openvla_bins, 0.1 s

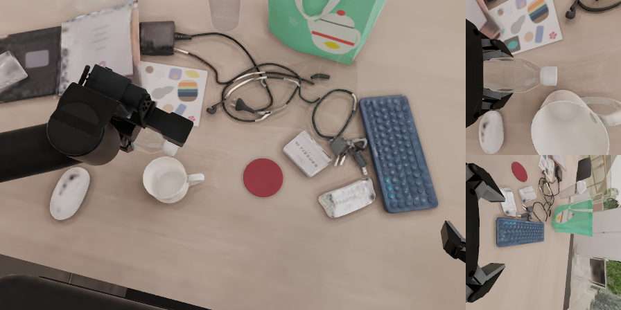R 406 105 625, -12 -58 80, 99 -9 8, 107. L -213 -48 797, -13 26 96, -38 88 -29, 58. Camera 810, 0 -30 -95

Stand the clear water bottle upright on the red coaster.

128 128 128 128 128 128 255 128 127 124 127 128 128 106
